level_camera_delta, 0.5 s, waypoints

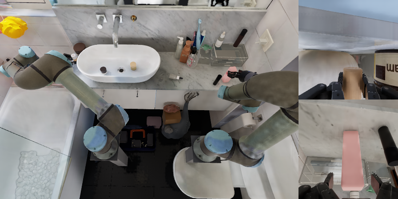R 573 878 658, -7 64 76, -100 0 -9, 71. L -545 948 812, 96 17 23, -24 0 97, 33. Camera 988, 0 89 45, 100 0 0

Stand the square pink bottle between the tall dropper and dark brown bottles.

R498515518500501500459 L500500500500500500467
